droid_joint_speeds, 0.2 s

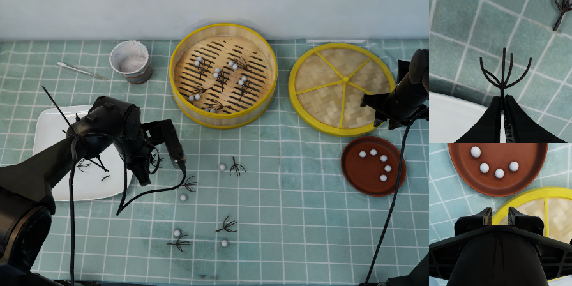R joints -9 114 -77 0 58 7, 374 -346 67, 1 0 -100, 25 97 1, 24. L joints -21 100 -57 -3 52 50, 277 181 66, 0 1 -100, -93 -36 0, 2. Camera -1 0 855, 38 3 -92, 1 -100 -3

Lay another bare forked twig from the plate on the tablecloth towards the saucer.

[0.00, 0.00, 0.00, 0.00, 0.00, 0.00, 0.76, -0.75, 0.17, -0.33, -0.01, 0.09, -0.66, 0.99]
